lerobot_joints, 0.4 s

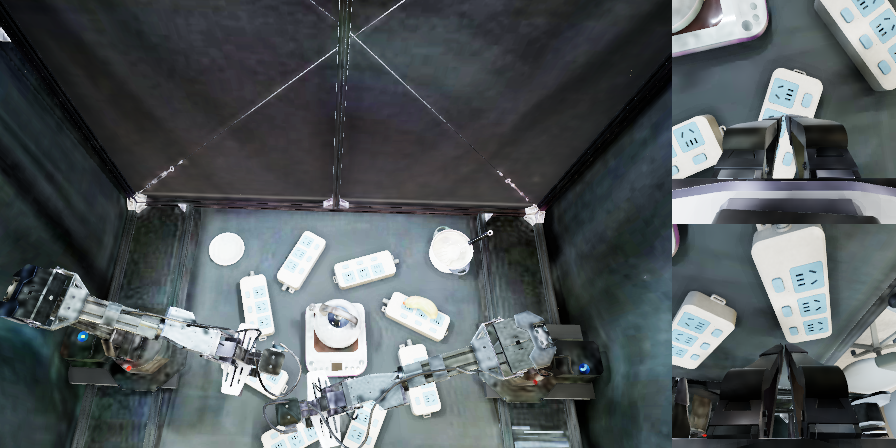R joints 15 21 -3 2 43 2, -157 59 120, -15 45 -88, -97 -24 4, 0. L joints -9 -17 45 -1 42 0, -52 173 105, -7 -33 -94, -99 16 1, 0. Camera -225 13 1247, 44 -1 -90, 3 -100 2
{"right_j1.pos": 15.2, "right_j2.pos": 20.7, "right_j3.pos": -3.1, "right_j4.pos": 1.6, "right_j5.pos": 42.6, "right_j6.pos": 1.7, "right_grip.pos": 0, "left_j1.pos": -9.2, "left_j2.pos": -16.9, "left_j3.pos": 45.2, "left_j4.pos": -1.2, "left_j5.pos": 41.6, "left_j6.pos": -0.5, "left_grip.pos": 0}

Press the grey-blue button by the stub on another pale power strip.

{"right_j1.pos": 15.2, "right_j2.pos": 25.2, "right_j3.pos": -3.3, "right_j4.pos": 0.5, "right_j5.pos": 42.2, "right_j6.pos": 2.9, "right_grip.pos": 0, "left_j1.pos": -9.2, "left_j2.pos": -16.8, "left_j3.pos": 45.2, "left_j4.pos": -1.2, "left_j5.pos": 41.6, "left_j6.pos": -0.5, "left_grip.pos": 0}
